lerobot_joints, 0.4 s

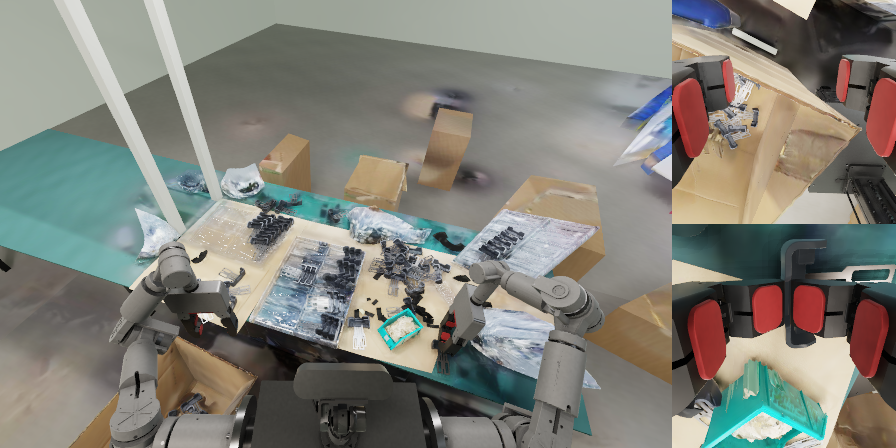R joints 24 66 -56 -69 -36 -64 -62, 404 -448 22, -12 17 -98, -97 21 15, 2. L joints -148 -61 125 -111 -73 133 -66, 380 432 157, -1 -1 -100, 1 -100 1, 106. Camera -116 28 1238, 70 -2 -71, 0 -100 3
{"right_j1.pos": 23.6, "right_j2.pos": 65.8, "right_j3.pos": -56.2, "right_j4.pos": -68.8, "right_j5.pos": -35.6, "right_j6.pos": -63.7, "right_j7.pos": -61.8, "right_grip.pos": 2, "left_j1.pos": -148.3, "left_j2.pos": -61.2, "left_j3.pos": 125.0, "left_j4.pos": -111.3, "left_j5.pos": -73.0, "left_j6.pos": 132.8, "left_j7.pos": -65.9, "left_grip.pos": 100}

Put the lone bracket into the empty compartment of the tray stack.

{"right_j1.pos": 28.6, "right_j2.pos": 65.7, "right_j3.pos": -55.8, "right_j4.pos": -68.1, "right_j5.pos": -34.0, "right_j6.pos": -69.3, "right_j7.pos": -61.7, "right_grip.pos": 0, "left_j1.pos": -148.0, "left_j2.pos": -61.0, "left_j3.pos": 124.9, "left_j4.pos": -111.9, "left_j5.pos": -73.2, "left_j6.pos": 132.9, "left_j7.pos": -66.3, "left_grip.pos": 100}
